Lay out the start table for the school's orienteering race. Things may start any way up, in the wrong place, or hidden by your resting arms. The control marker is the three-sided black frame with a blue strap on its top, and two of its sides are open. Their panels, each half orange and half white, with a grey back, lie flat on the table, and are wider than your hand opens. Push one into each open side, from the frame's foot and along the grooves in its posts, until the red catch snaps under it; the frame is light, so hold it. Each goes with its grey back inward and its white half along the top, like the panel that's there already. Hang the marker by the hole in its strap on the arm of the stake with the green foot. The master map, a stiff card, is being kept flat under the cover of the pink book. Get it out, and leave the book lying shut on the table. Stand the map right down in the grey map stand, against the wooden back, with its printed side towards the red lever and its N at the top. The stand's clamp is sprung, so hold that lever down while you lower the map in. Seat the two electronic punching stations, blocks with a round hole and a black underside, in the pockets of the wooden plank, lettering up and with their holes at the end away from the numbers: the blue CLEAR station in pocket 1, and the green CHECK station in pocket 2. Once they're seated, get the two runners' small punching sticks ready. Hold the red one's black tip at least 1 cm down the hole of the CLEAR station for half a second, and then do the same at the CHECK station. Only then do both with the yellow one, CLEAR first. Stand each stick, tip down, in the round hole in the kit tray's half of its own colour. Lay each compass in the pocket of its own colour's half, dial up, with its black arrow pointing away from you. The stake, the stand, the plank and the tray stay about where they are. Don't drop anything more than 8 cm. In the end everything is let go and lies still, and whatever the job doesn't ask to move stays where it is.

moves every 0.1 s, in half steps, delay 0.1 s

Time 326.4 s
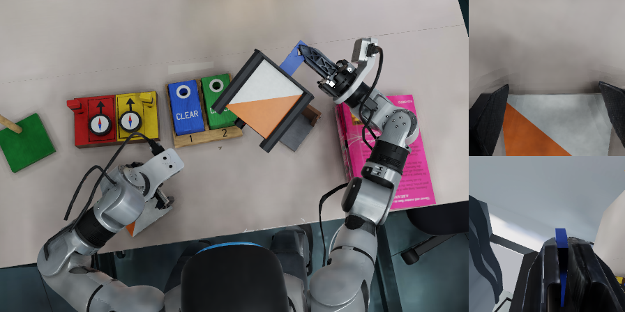C577 R522676332423474558496593536008e552687267 L458733282522596516559500419074e426689244

L500500500
L500500500500500500500
hold
hold
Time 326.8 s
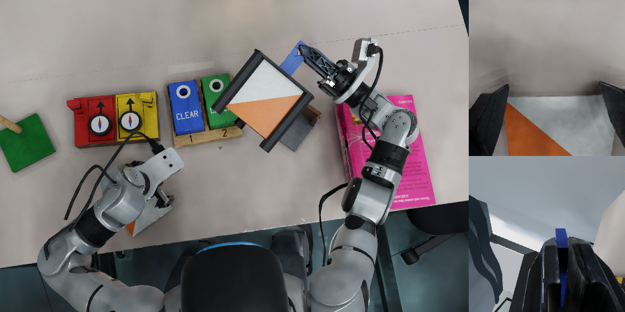C577 R522676332423474558496593536008e552687267 L458733282522596517559500419074e426689244

hold
hold
L500508498
L500518500
L491520489
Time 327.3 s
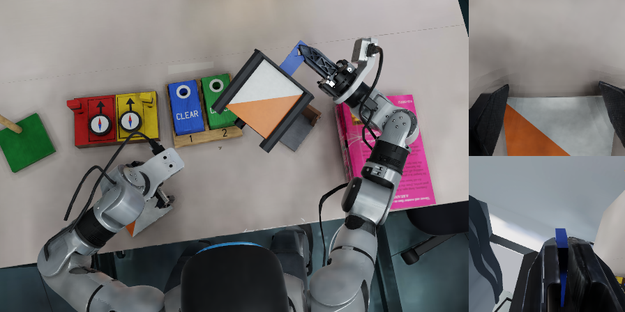C577 R522676332423474558496593536008e552687267 L459733283524595518558501418074e425689242

L480516476
L465514465496494504500
L451512458492490505500
L449510458490488505500
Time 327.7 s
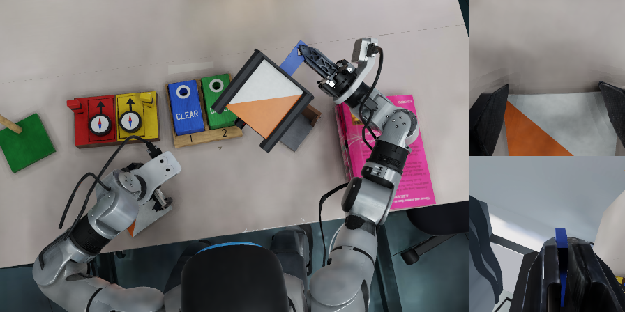C577 R522676332423474558496593536008e552687267 L456733281525595520558502418074e423689238

L451512460490488505500
L455508462492488503500
L455508462494488503500
L455510462494488501500e482472454
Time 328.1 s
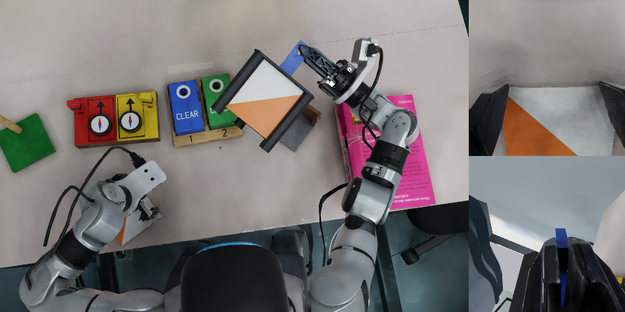C577 R522676332423474558496593536008e552687267 L449733275523595520562501421074e420686231

L457510464494488501500e484470454
L459506464494488501500
L465510467494490501500
L463510469494490501500
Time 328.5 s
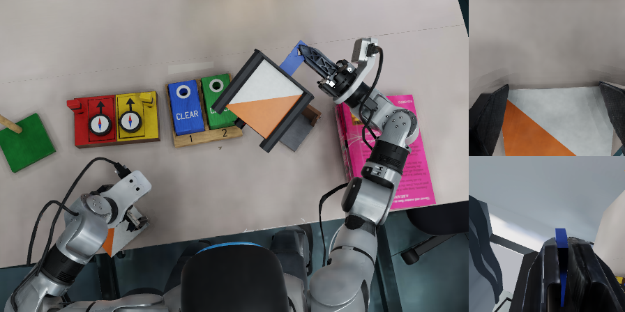C577 R522676332423474558496593536008e552687267 L443733271523595521565501424074e417682224

L464510471496490504500
L464510471494490503500
L464508471494490503500
L465506469494490503500
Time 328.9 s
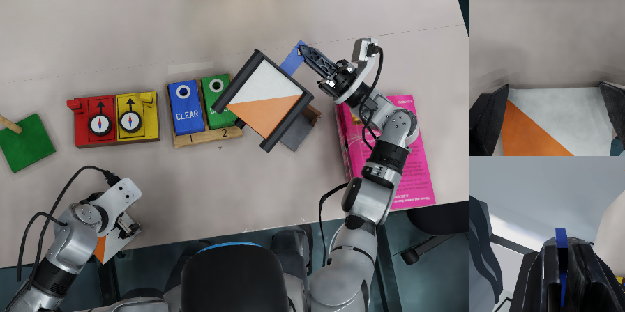C577 R522676332423474558496593536008e552687267 L439733268523595522567501426074e417679218

L465506469494490503500
L466504473496490504500
L468504475496490504500
L475504482496492504500
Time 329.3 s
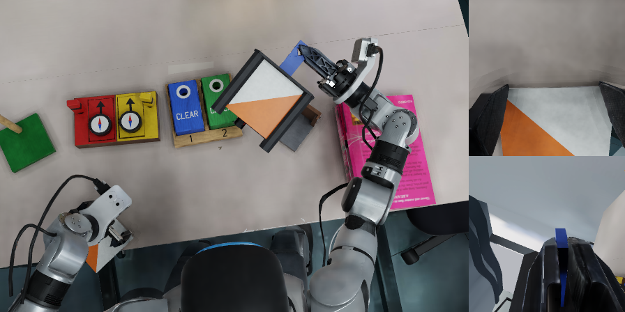C577 R522676332423474558496593536008e552687267 L435733264522595522570500429074e417677214

L477504484496494504500
L477510482496494502500
L478512480496494502500
L481512484496494502500
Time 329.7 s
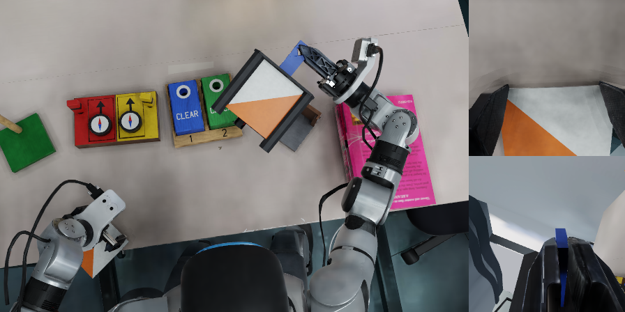C577 R522676332423474558496593536008e552687267 L433733262522595522571500429074e417676211

L479512482496492504500
L476514478494492503500
L476512478494492503500
L478512480494492503500
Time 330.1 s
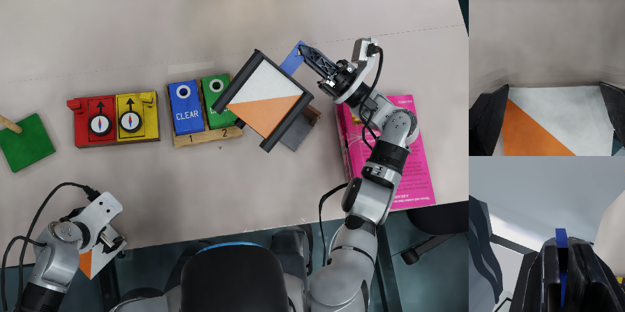C577 R522676332423474558496593536008e552687267 L432733261522595523571501429074e417676209

L481514482492492505500
L485512483492492505500
L485512483492492505500
L500500500500500500500
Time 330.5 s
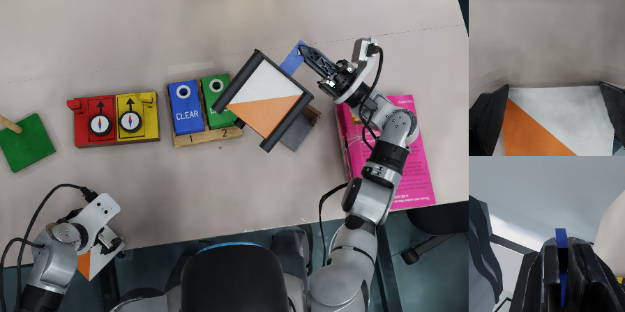C577 R522676332423474558496593536008e552687267 L431733261522595523572501430074e417676209

L500500500
L498502498
L498504496
L497504494
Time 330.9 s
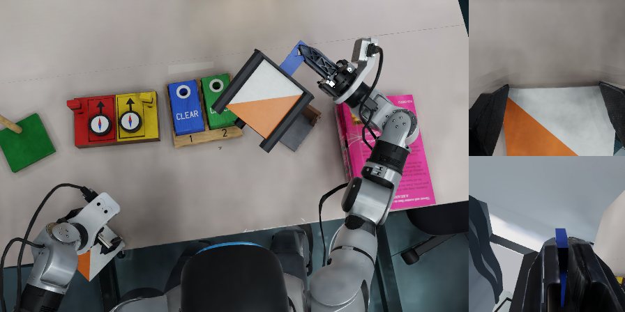C577 R522676332423474558496593536008e552687267 L431733261522595524571501430074e417676209

L497504494
L497504494
L496502496
L496504496
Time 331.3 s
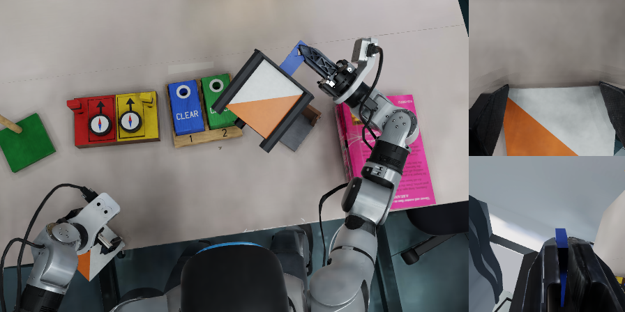C577 R522676332423474558496593536008e552687267 L431733261522595524572501430074e417676209

L496504496
L496502496
L498502496
L498502496
L498504496
L498504496
L498504496
L498502496
L498502496
L498502496
L498502496
L498502496
L498504496
L498502496
L500502496
L500502496
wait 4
R493502489507502493492 L504476500498498500460
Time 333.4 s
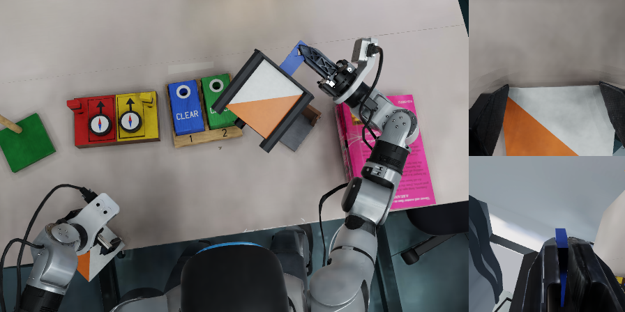C577 R522676332423474558496593536008e552688266 L431733261521595523572501430074e417676209

R486502479513502487492 L506450505498498498460
R481498466522504482492 L506436495503486484467
R475494462526504478492 L501436486509474471487
R474494456528506474492 L498444478516464457500
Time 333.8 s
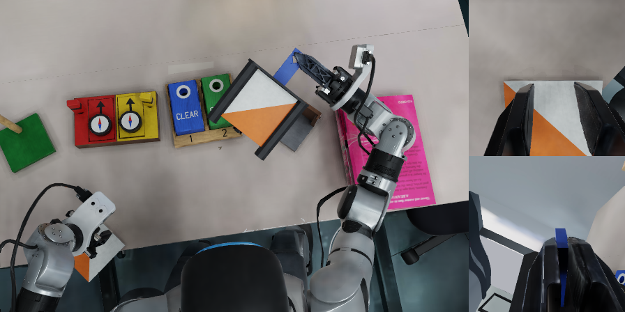C577 R518678328421477557506589544008e550694263 L431725258527593525578494437029e419676205

R472492453533508471492 L494446479520460454500
R470494453533508471492 L490456473518458451500
R470496453533508469492 L490460471518458451500
R468500453533508469492 L490468471516458451500
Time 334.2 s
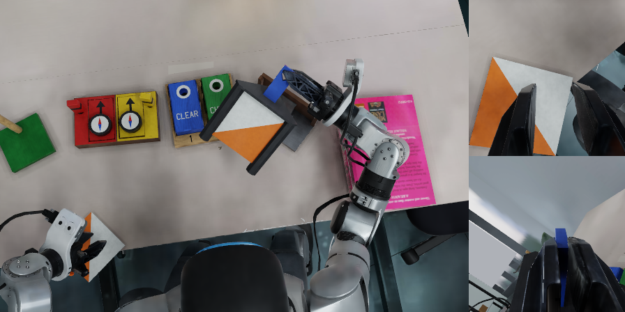C577 R514677320419480556522577560008e549701257 L430718253543579543587475458029e425681194

R466506453531510467492 L493474469516458449500
R468504455531510469492 L493480467516458449500
R468504455531510469492 L491484465516458449500
R470506455531510469492 L491490465516458449500
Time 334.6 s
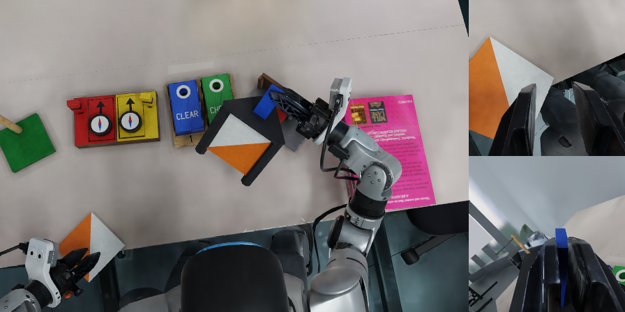C577 R507678310418486556540556572008e549706250 L429715246550557565583447481029e435686185

R470506455531510469492 L491496465514458449500
R470506457531510469492 L491502463515456447500
R470506457529510468492 L489508463514456449500
R470506457529510468492 L489514461515456447500
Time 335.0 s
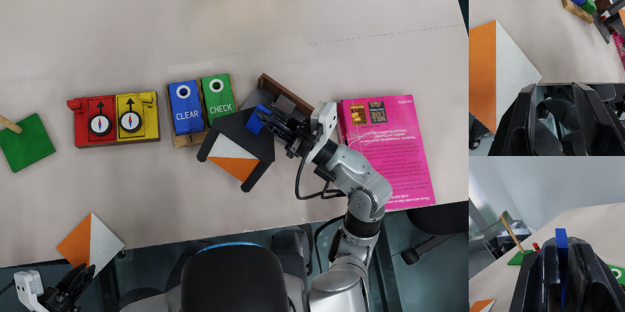C577 R502678303418491557550536579008e549708246 L427716241545538581569428495029e442690182

R472506457529510470492 L491520461515458447500
R475506462528512472492 L491526461515458447500e529504490
R479506466526512474492e522498474 L489530461515458447500e525504494
R484516473522510478492e525498468 L489534461514458449500
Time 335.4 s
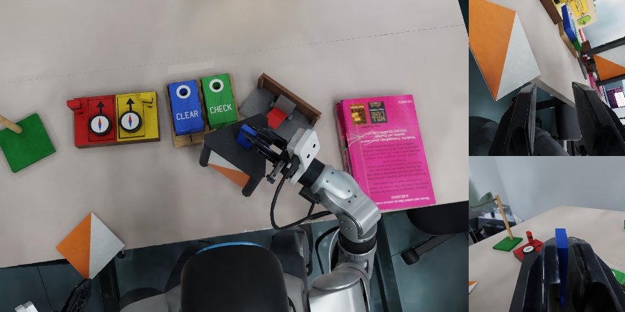C577 R497679295419496558557512581008e551709241 L425720234531518593543410503029e448693181

R486526477518508481492 L489540459514456449500
R493538489511508491492 L489540465514460455500
R500546498506506497492 L491542465512464457500
R504532504504506500492 L492540471509468463500
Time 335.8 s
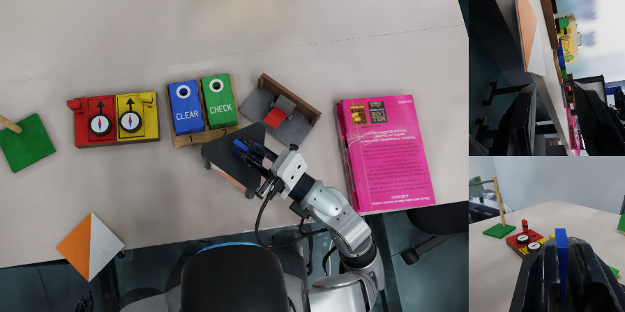C577 R495685291419499559559502581008e554709236 L423728229510504599515401503029e450696182

R505514508504506500492 L494542473507472466500e491510511
R503502506e512494495 L496528498504482478500e493504507
R506504505e514492495 L498514520503490490500
R506506505 L500504520
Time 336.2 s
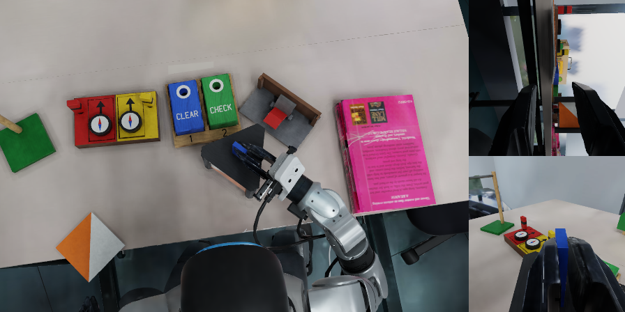C577 R495686291420499559559499580008e554709233 L422733228498501600501400501029e450699184

R504502502498504504492 L503500510
R508506505
R508506505
R508506505
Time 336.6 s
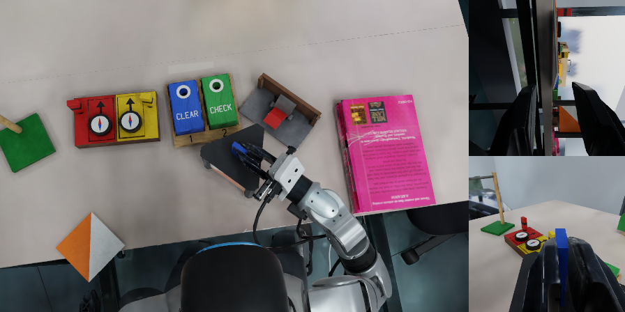C577 R494686291419498559559500581008e555709233 L422733230498500600501400500029e451699185

R508506505
R507506507
R507506507
R508506505
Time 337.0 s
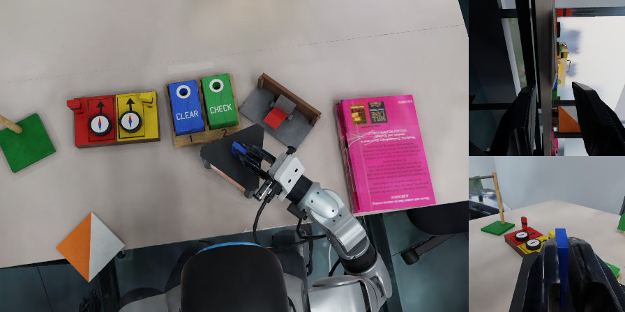C577 R495686291419498559559500581008e555709233 L423733230497500600500400500029e451699185

R508504505
R508504505
R508504505
R508506505
R508506505
R508504505
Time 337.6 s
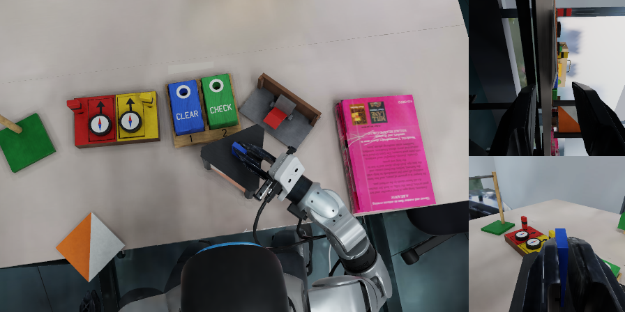C577 R495687291419498559559501581008e556709233 L423733229497500600500400500029e451699185

R506502505
R506502505
R506502505
R506502505
R506502505
R506502505
R504502504
R504500504
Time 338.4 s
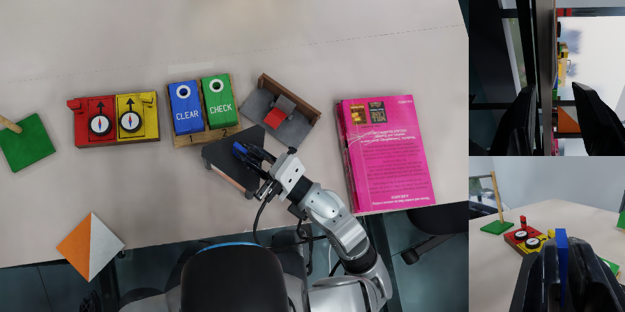C577 R495687291420498560560501580008e556709232 L423733229497500600500400500029e451699185

hold
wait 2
R500504500
R500510498500500500492
R498514498
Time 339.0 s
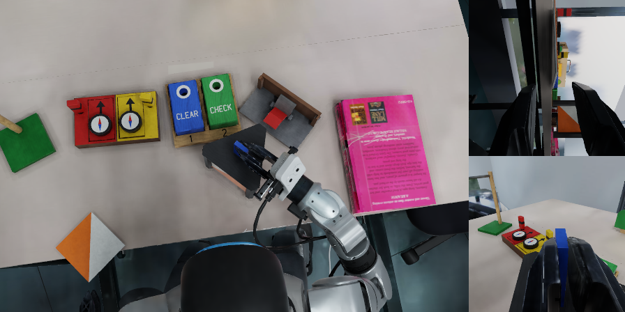C577 R496687292421498562562501579008e555709232 L423733229497500600500400500029e451699185

R496516496
R496514496
R496514496e511494493
R496512498e512492497
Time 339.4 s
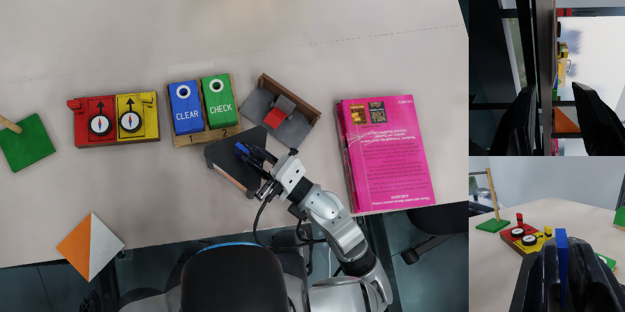C577 R496689292421497561561501579008e556709230 L423733229497500600500400500029e451699185

R496514498
R500500500500500500492
R500500500
hold
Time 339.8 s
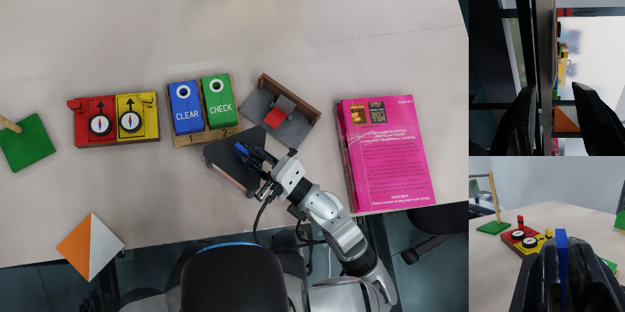C577 R496689292421496561561500579008e557708229 L423733229497500600500400500029e451699185

hold
hold
hold
hold
hold
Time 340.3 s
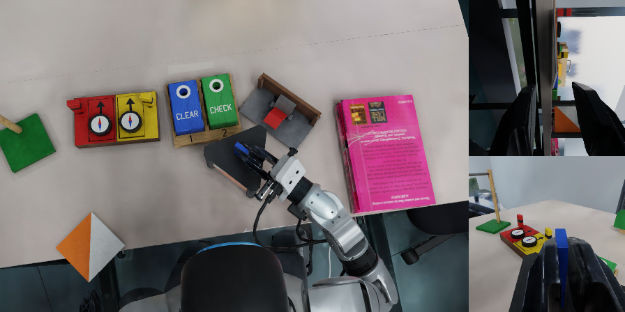C577 R496689292421496561561499579008e557708230 L423733229497500600500400500029e451699185

R500500498500500502516
R500500500500500502516
R500500500500500502512
hold
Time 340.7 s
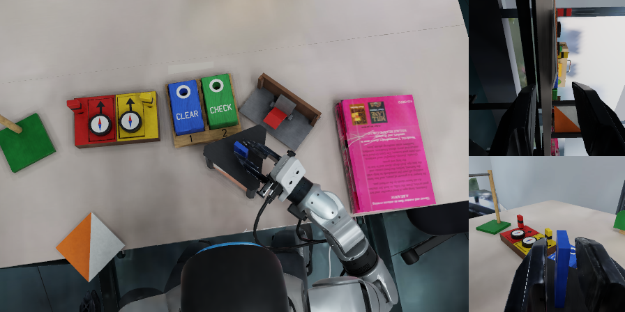C577 R496689292421496561561499579023e557708230 L423733229497500600500400500029e451699185

hold
hold
hold
R500504500
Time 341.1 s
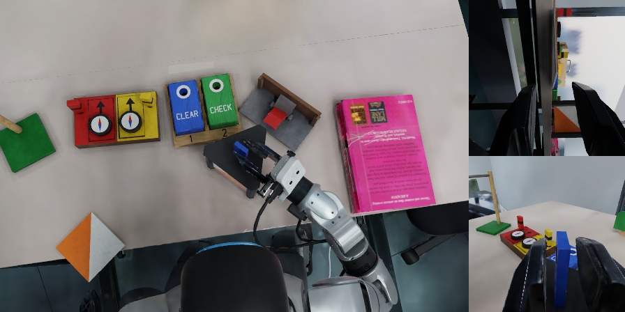C577 R496689292421496561561500579023e557708230 L423733229497500600500400500029e451699185

hold
L498500518
L497500532
L495498530
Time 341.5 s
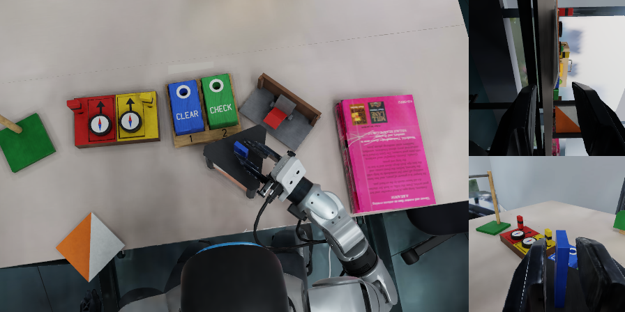C577 R496689292421496561561500579023e557708229 L423734232498501600500400501029e451700185

L496496528
L496498526
L498496528
L496496524
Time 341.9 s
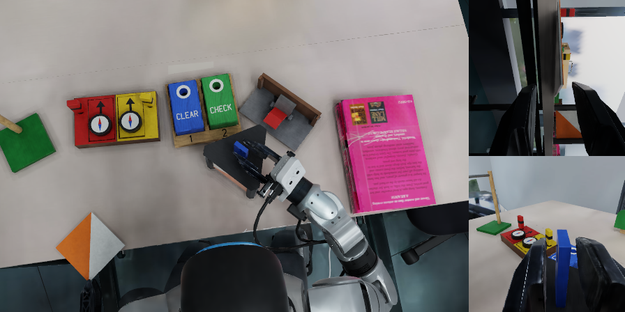C577 R496689292421496561561500579023e557708229 L422734236498501600500400501029e452701186

Re512492503 L496496518
Re514490503 L497496516
L498496518
L498496520
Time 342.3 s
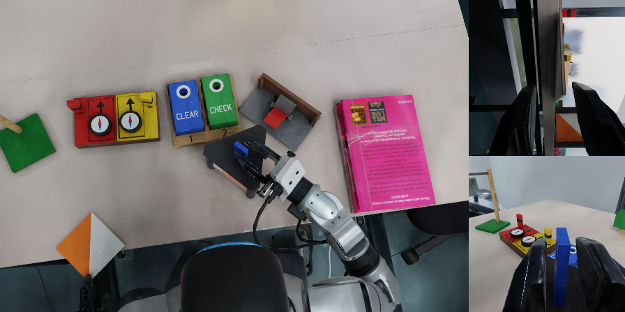C577 R496689292421496561561500579023e558707230 L422734238497501600500400501029e452702187

L498494518
L497496510
L497496506
L497496506
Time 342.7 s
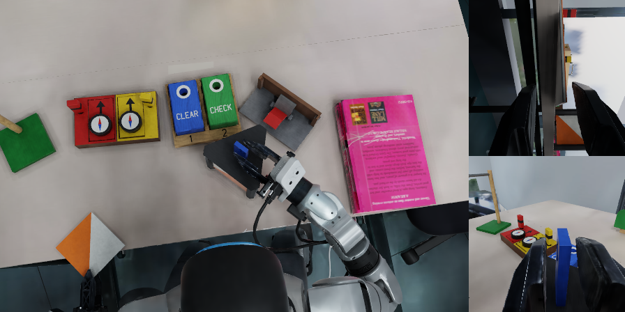C577 R496689292421496561561500579023e559707230 L422734240497501600500400501029e452702187

L498496504
L498496504
L498496504
L498496504
L498496504
L498496504
L500498502
L500498502
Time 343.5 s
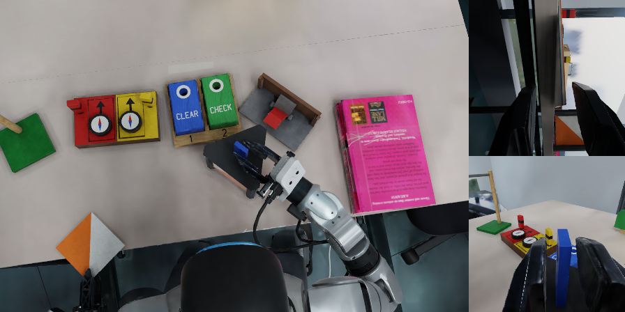C577 R496689292421496561561500579023e559707230 L422733240497500600500400500029e452702187

hold
L500498502500500500472
L500498502500500500472
L500500502500500500486
L500504500
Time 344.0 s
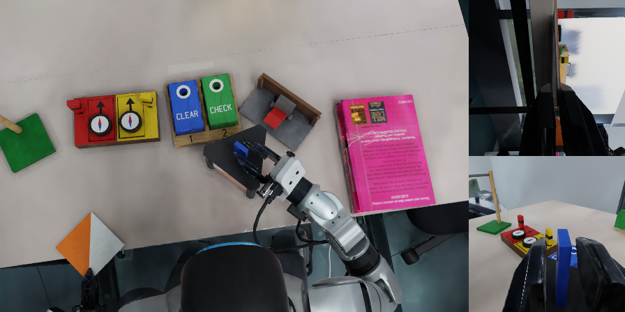C577 R496689292421496561561500579023e559707229 L422732240497499600500400499003e452702187

L502504500
L502504500
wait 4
R517486487 L508482503495508506498
R532470473 L513460507493514511498
R543458468494494505500 L517446514494528524498
R544454474487486511500 L516440523499538532498
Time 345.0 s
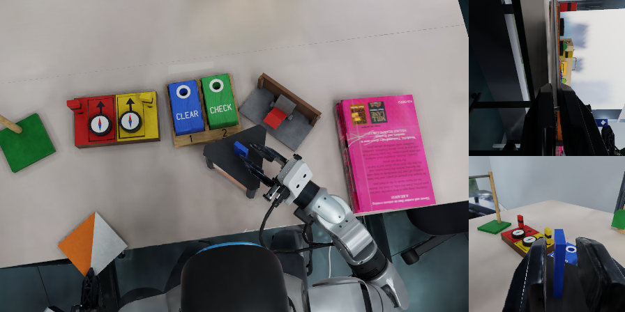C577 R500686289421496561561501579023e562704228 L424728241505504600506400504003e451700185

R539462485481478516500e538460499 L518444528502548542498
R537472493476474520500e536462505 L522450526502550546498
R536480503472474524500 L522454526507548553498
R538482505472474524500 L522458526509546553498
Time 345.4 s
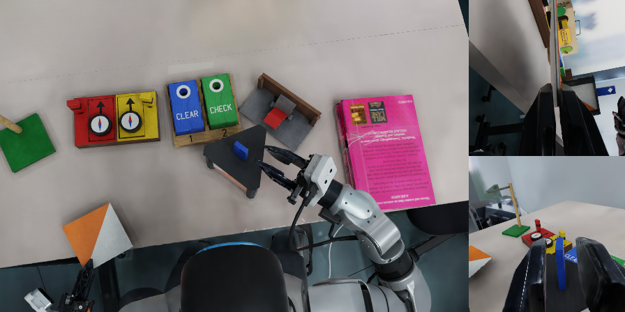C577 R506680286412494547545520587023e568698228 L427719247534510593537407496003e445696184

R538486505474474522500 L520460526515542558498
R538492503472474522500 L520460526519540560498
R536496503472474522500 L520460526523534560498
R536500503472472522500 L520460528527532563498
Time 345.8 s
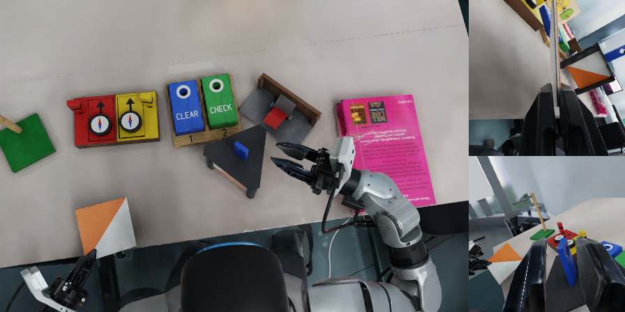C577 R512679287406489533526538589023e571694231 L431714251550516585563426477003e441694185

R536506503472472522500 L520462530533528563498
R536512501472472522500 L521462532535528563498
R534514501472472522500 L527464534537522563498
R534518501472472522500 L531466535539520564498
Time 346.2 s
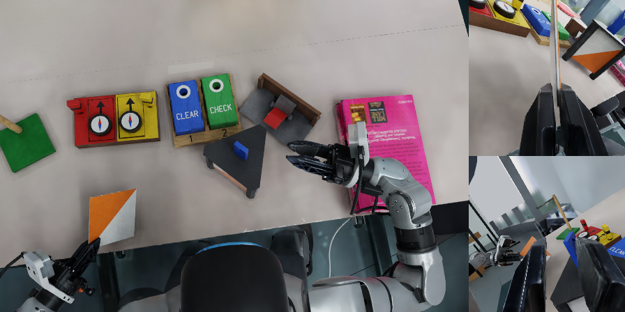C577 R517680287404482520508552585023e571693235 L434709256555519581578453458003e441695187

R536524503470474520500 L537468539543514564498
R536530503470474518500 L541470542543512562498
R534530503475476516500 L550470544543510560498
R532530503477476516500 L556468547545508562498
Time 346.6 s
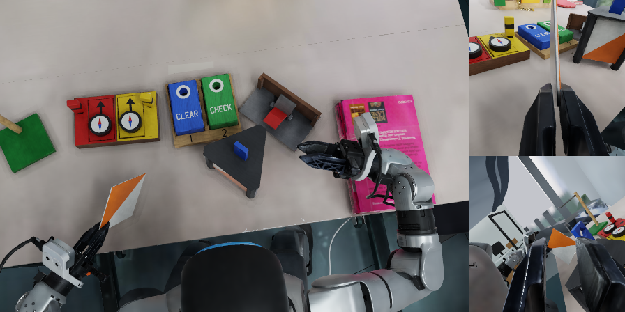C577 R522683287404471507487564575023e570692240 L440704263553519583585495447003e444700189

R524530502479480514500 L566464550547506560498
R516530501479482512500 L572460550547504560498
R492514499485488507500 L578454549547504558498
R472498502492494503500 L582448547549506558498
